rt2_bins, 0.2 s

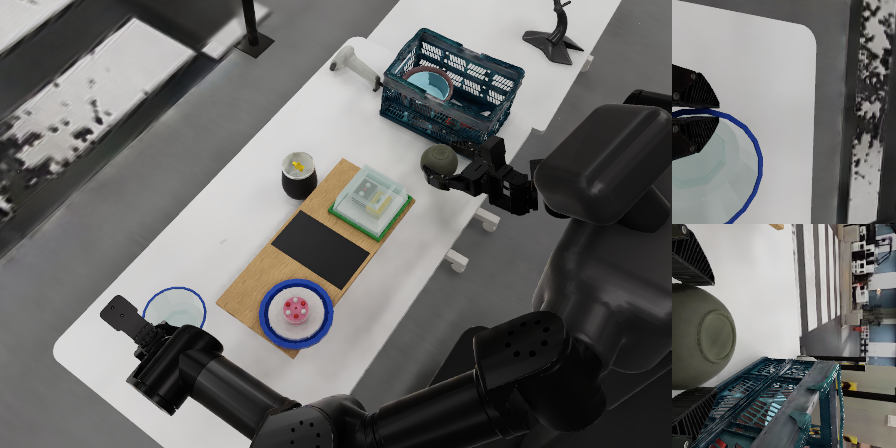R 403 -358 80, 92 -19 -33, -21 -98 0, 91. L 646 388 127, 57 -14 -81, -8 -99 12, 8. Camera 91 552 1332, 28 -42 -86, -83 -55 0

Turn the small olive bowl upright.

0 143 125 145 131 145 128 130 128 128 128 128 128 128 255
